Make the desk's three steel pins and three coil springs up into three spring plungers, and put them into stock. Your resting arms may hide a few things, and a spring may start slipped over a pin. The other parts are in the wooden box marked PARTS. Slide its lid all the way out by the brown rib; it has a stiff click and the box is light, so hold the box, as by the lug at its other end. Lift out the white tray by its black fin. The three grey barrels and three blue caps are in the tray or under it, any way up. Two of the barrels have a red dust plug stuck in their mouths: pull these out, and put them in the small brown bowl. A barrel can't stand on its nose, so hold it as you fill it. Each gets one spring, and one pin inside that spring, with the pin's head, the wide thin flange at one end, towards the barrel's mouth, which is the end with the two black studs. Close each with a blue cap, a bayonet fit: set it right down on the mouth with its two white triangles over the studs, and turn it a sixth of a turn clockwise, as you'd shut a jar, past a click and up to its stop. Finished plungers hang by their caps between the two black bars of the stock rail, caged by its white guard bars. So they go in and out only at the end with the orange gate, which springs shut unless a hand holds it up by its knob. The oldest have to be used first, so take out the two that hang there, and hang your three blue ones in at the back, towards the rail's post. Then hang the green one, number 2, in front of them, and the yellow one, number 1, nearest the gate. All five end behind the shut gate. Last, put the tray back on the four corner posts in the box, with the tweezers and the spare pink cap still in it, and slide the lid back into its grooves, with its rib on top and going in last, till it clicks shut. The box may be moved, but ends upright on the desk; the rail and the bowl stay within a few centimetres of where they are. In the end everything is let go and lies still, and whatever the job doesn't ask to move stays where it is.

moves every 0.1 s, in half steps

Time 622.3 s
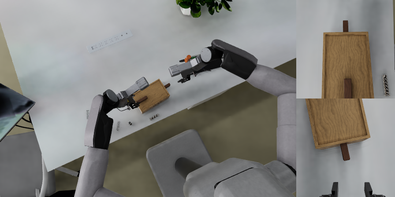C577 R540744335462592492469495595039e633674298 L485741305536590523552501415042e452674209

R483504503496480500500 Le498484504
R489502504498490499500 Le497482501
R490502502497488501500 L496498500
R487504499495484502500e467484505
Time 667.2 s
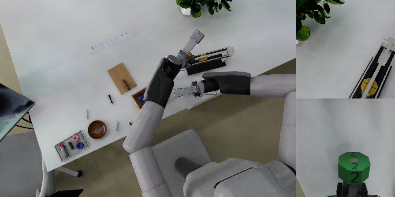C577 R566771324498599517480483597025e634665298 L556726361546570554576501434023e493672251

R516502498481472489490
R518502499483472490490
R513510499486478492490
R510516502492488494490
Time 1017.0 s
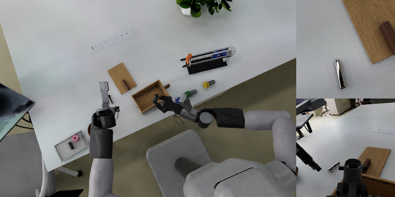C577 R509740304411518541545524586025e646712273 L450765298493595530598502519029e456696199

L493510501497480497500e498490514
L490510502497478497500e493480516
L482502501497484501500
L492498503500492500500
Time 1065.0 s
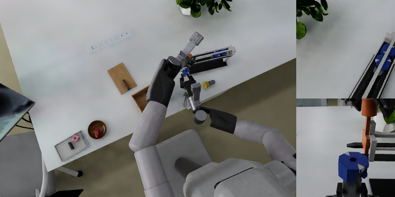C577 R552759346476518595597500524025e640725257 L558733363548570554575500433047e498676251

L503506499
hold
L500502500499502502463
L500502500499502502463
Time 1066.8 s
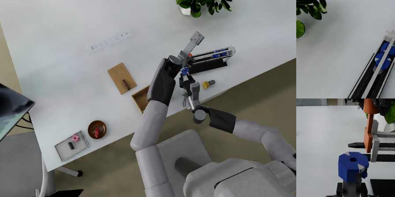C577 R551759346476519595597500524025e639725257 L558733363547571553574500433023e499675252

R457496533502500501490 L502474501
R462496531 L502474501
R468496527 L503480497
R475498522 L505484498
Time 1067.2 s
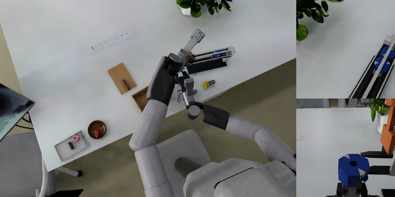C577 R544759352476518596597500524025e631726260 L557729363547571553574501433023e498673252

R479500517 L505486498
R486498511 L505490498
R495498511 L504494500
R501500513502502501490 L504498500
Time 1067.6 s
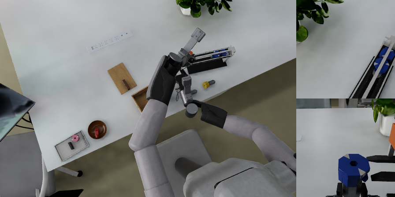C577 R541759355476518596597500524025e628726261 L557727363547571553574501433023e498673252

R503500517 L505498498
R502500516 L505498498
R501498518 L505498498
R501498513 L505498498
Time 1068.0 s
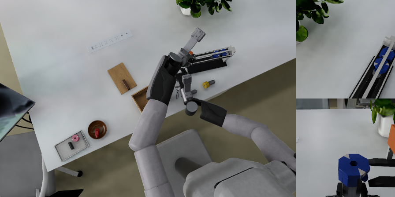C577 R542759358477517596597500523025e627726262 L557727363547571553574501433023e498673252

R499498506 L505498498
L504498500
L504498500
L504498500
L504498500
L504498500
L504498500
L504498500
L503498499
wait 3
R506500501
R510500502
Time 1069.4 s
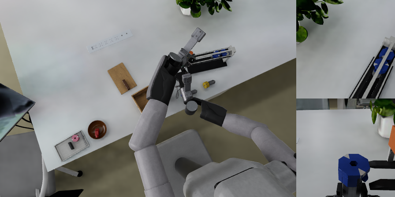C577 R542758359477517596597500523025e627725262 L557727363547571553574500433023e498673252

R514500504
R516500503
R514500502
R514502502
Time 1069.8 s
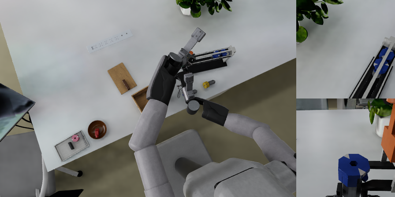C577 R544758359477517596597500523025e629725262 L557727363547571553574500433023e498673252

R516500503
R516500503
R516500503
R516502503
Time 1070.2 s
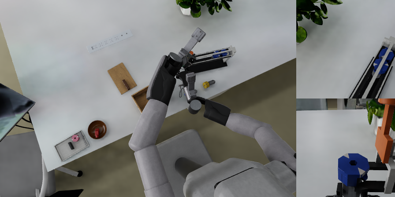C577 R547758360477517596597500523025e631725262 L558727363547571553574500433023e498673252

R516502503
R516502503
R516502503
R517504501
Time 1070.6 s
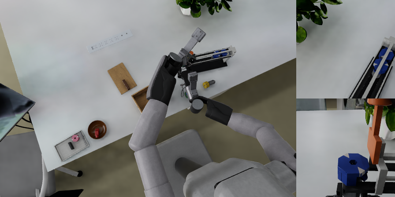C577 R549758361477516596597501524025e633724262 L558727363547571552574500433023e498673252

R517504501
R519504502
R519504502
R517504501
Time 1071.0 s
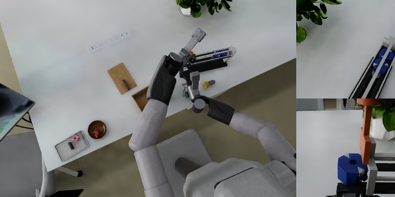C577 R551758361477516596597501523025e635724262 L558727363548571552574500433023e498673252

R519504502
R517504501
R516504503
R516504503
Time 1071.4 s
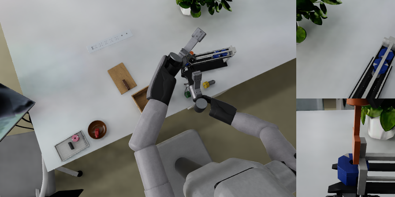C577 R554758362477516596597501523025e637723262 L558727363548571552574500433023e498673252

R517504501
R517504501
R517504501
R517504501
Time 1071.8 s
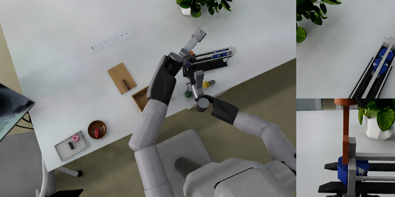C577 R557758362477516596597501523025e639723262 L558727363548571552574500433023e498673252

R511504500
R506504501
R504504500
R504504500
R504504500
R504504500
R503504499
R503502499
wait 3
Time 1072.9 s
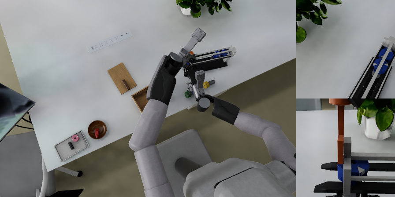C577 R558758363477516596597501523025e640722262 L558727363548571552574500433023e498673252

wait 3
R521502503
R542502510
R562502514
R567500517499500497490
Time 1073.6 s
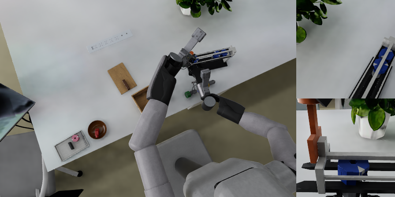C577 R566758365477517596597501524025e646720261 L558727363548571552574500433023e498673252

R555500514
R546500510
R540500509
R538500508
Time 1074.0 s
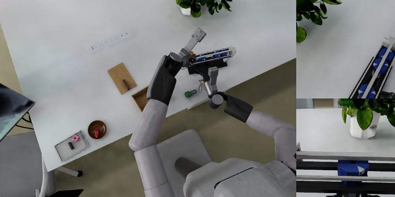C577 R576758367477518596597500523025e652717261 L558727363548571552574500433023e498673252

R530500507
R524500506
R515500505
R512500503e507502490
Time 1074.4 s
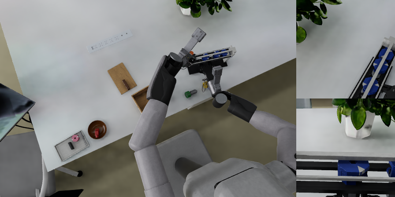C577 R580758368477518596597500523025e654715261 L558727363548571552574500433023e498673252

R512500503e507502490
R514500502
R512500503
R514500504
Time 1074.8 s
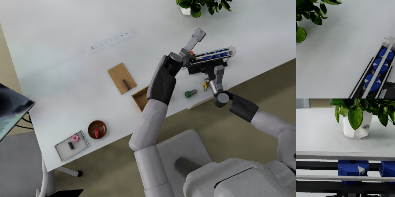C577 R583758369477518596597500523025e656715259 L558727363548571552574500433023e498673252

R508500501
R504500502
hold
hold
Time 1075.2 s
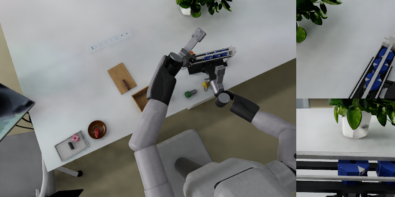C577 R584758369477518596597500523025e656715259 L558727363548571552574500433023e498673252

R500500500502498501514
R500500500500498500509
R502500501500500500505
R497496501
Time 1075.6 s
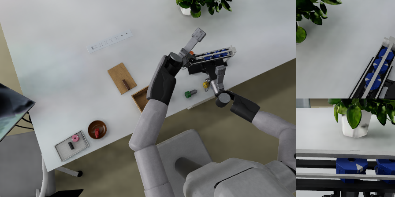C577 R584759369477518596597500524033e657715259 L558727363548571552574500433023e498673252

R496496500
R497496501
R502496486
R504496471
R509500451
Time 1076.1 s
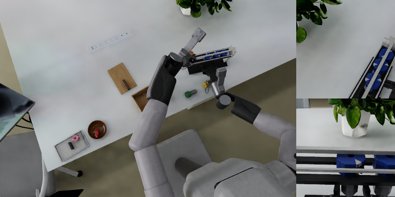C577 R585758366477517596597500523033e658714258 L558727363548571552574500433023e498673252

R512500440
R505504441493496486510
R498506446486494472510
R490498463487492470507
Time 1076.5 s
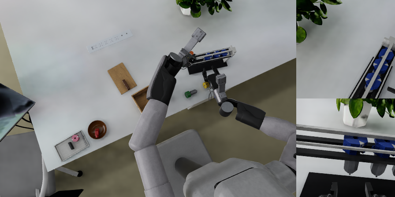C577 R587759355478524594596491525041e664710255 L558727363548571552574500433023e498673252

R485500474485490469500
R484498482485488469500
R483492484487488470500
R483494484485488469500e501490513
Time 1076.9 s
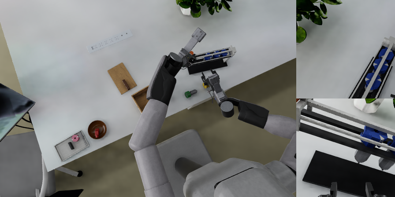C577 R585761349480543588588469535043e667706259 L558727363548571552574500433023e498673252

R481494483485486469500
R484492486486486472500
R484494486486484472500
R483496484484482473500
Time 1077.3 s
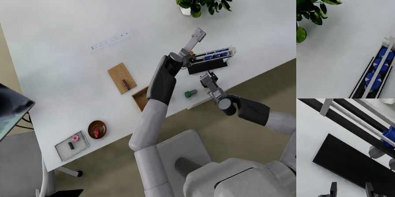C577 R582762345482558579575456549043e666704263 L558727363548571552574500433023e498673252

R483494484485482474500
R484492486485482474500
R482496486483480475500
R482492487485478476500
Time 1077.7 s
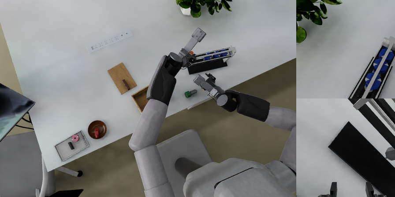C577 R580763341485572568557450565043e664701268 L558727363548571552574500433023e498673252

R482492487486478476500
R483492488486478478500
R483494488484478477500
R485494489484476477500
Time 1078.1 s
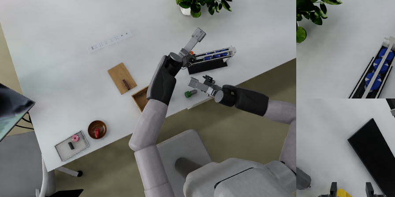C577 R578764336489583555536452580043e660696276 L558727363548571552574500433023e498673252

R483494490485476480500e477440557
R486492492485476480500e475424561
R492488499486474478500
R489486500487472481500
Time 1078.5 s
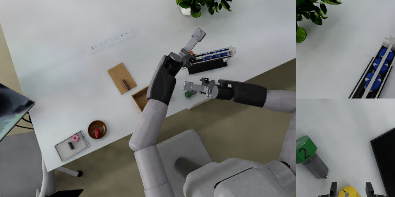C577 R575765332493591540513461591043e655684286 L558727363548571552574500433023e498673252

R486490496484472482500
R485492493483472484500
R485492493484472486500
R485494493482472486500
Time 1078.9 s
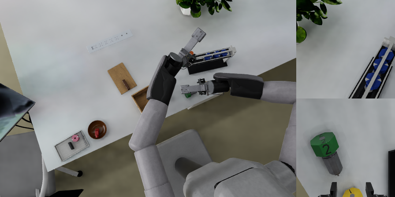C577 R573766328496596526493473596043e649674292 L558727363548571552574500433023e498673252

R488494492482472487500e453440527
R489494495485474489500
R492494499487478490500
R491496496488482492500
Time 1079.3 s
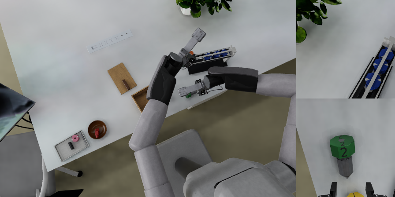C577 R571766325501599511472490595043e639664297 L558727363548571552574500433023e498673252

R493498497489482495500
R493500492487480494500
R493500492487480494500
R494498499495488498500
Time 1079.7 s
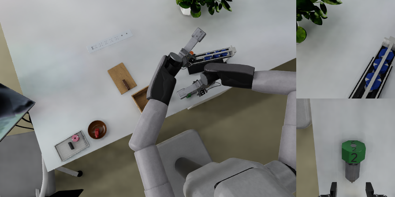C577 R570766323503600502459500591043e635662298 L558727363548571552574500433023e498673252

R500498504
hold
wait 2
R499518502
R497534501
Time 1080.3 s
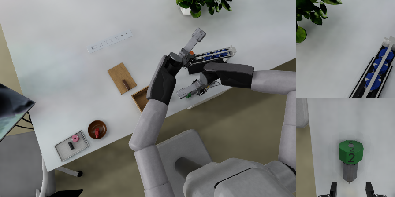C577 R569767324503600502458499591043e634662299 L558727363548571552574500433023e498673252

R499538497
R501532498
R501526498
R501522498
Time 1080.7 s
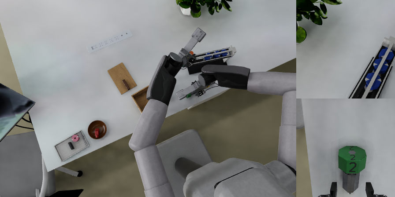C577 R569773323503600502458499591043e632665299 L558727363548571552574500433023e498673252

R499518497
R500516500
R500516500
R500516500
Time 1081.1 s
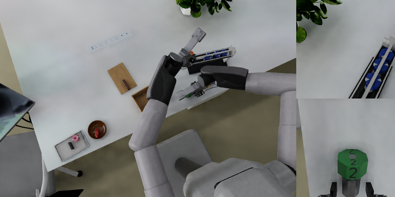C577 R569776324503600502458499591043e631667299 L558727363548571552574500433023e498673252

R499514497
R501508498498500499469
R501504498498500499469
R500502500500502500480
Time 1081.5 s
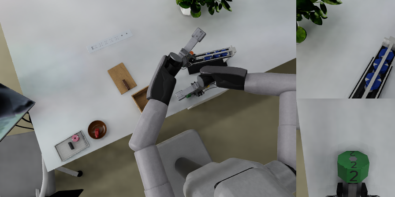C577 R569778323503600502458500591025e631668299 L558727363548571552574500433023e498673252

R498502499500500500488
R500502500500500500487
R501502498500500500487
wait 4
R499472497
R499444497
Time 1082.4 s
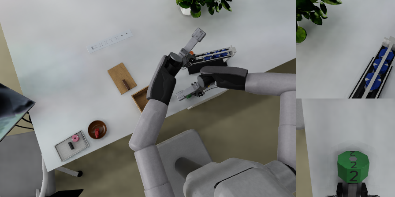C577 R570775322504600501459501591025e632667299 L558727363548571552574500433023e498673252

R493424510507508503490
R491420516515518505490
R487448514520524509490
R485480515522526510490
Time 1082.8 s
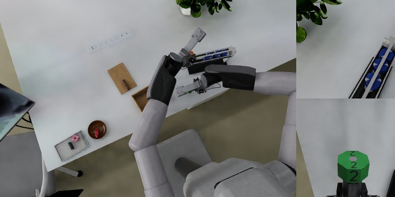C577 R568763326501599511470490595025e636662298 L558727363548571552574500433023e498673252

R490498509519528511490
R489500506520528513490
R491502505520528513490
R490504502518528514490
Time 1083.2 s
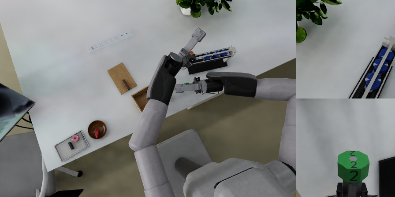C577 R566762329497596529492471595025e642672296 L558727363548571552574500433023e498673252

R490506502517526516490
R491500509519526515490
R491500509519526517490
R490502509518524519490
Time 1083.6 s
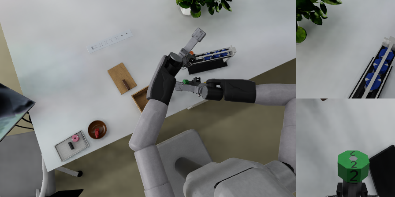C577 R563761333492589546518456588025e645681293 L558727363548571552574500433023e498673252

R491506505516526523490
R492506503516526523490e508522488
R492504503516524523490e502508495
R492498512519522522490
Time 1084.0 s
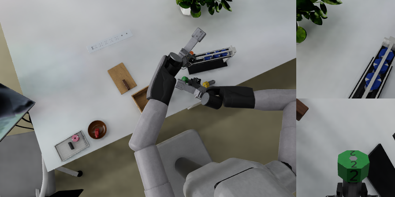C577 R561761334488581558539450578025e646687290 L558727363548571552574500433023e498673252

R491500511518522523490
R490504507515520524490
R489502506515520526490
R488502508516520527490
